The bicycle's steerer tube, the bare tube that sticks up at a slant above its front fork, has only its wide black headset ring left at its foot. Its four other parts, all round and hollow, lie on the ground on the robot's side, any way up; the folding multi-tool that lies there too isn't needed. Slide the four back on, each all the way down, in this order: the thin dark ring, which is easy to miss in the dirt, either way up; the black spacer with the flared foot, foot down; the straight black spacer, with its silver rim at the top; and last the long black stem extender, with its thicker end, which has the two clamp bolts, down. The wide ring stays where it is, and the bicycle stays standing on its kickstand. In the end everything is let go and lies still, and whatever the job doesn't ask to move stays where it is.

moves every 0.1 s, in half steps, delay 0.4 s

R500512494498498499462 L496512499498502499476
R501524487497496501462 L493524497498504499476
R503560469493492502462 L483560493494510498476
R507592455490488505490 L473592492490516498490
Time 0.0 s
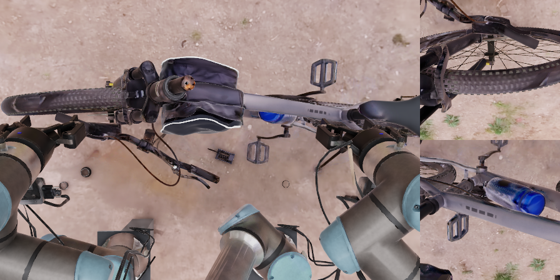C586 R578690270499589545400499501087 L429688271498588548400499498088

R515638446486480508471 L460636487487524495488
R523674440483472511485 L450670480483530493500
R533702444484466513500 L441694475484534492500
R541720450485460518500 L436710471485536490500
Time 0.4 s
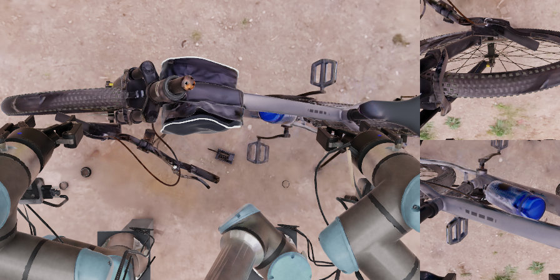C586 R578693268498590544400498499072 L428691271499588547400499500070

R548728454488456521500 L434718466485538488500
R553734458491454522500 L433720463487540489500
R553734458495454524500 L432722459488540487500
R553736456499454525500 L433722457491540486500
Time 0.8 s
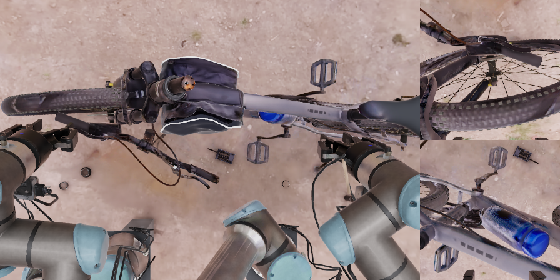C586 R581712262491592537401494489050 L423710269506591541401502512064

R552736454502454527500 L435722453493540484500
R550734449504454527500 L434720449496538483500
R548734444509454527500 L436720445498538484500
R546732438511454526500 L437720441500538485500
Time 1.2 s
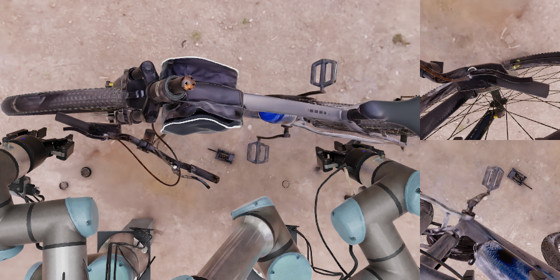C586 R587740257476592530405485472050 L415736265517593533404508527064

R543730435516454525500 L440720438502538484500
R540728432518456524500 L441720436504538484500
R537728428521458523500 L444718435506536485500
R535728428524458520500 L444718433508536486500
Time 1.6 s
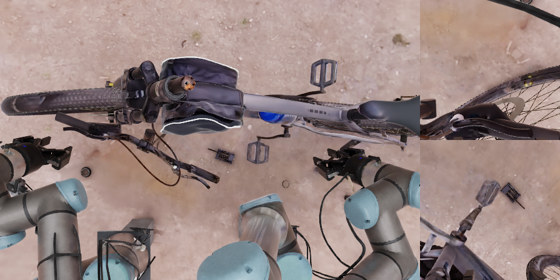C586 R594769251461589525415475454050 L407763260528592527411514542064

R532728424525460518500 L447718432510534487500
R530728424526462515500 L448720430513534488500
R530728424530464512500 L449718433517532489500
R526730422531464510500 L452718432519532490500
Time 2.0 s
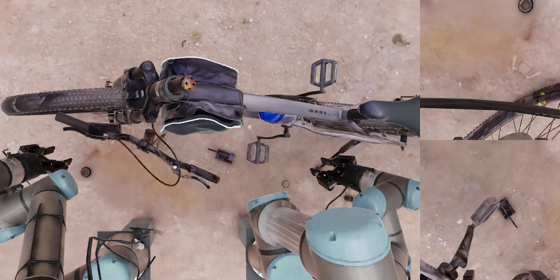C586 R600796243448582522428471437050 L399789253538590523419519556064

R524732423532466506500 L458702438520528493500
R522734423533466502500 L462686442519524495500
R517736423532468500500 L473646455517518496500
R515736422533470498500 L480612464512514496500
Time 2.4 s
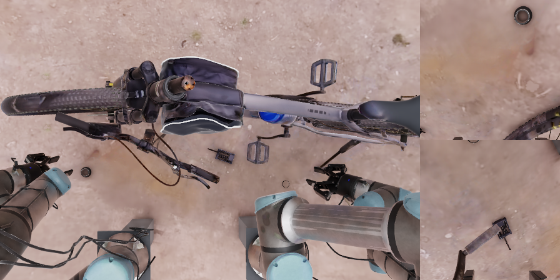C586 R604823234439576521441474423050 L393815245545587521429521568064

R512718430530474495500 L488572476507508498500
R508700435528476494500 L492542486504506500500
R505656448522482494500 L496522494
R503620460517486494500 L497512497
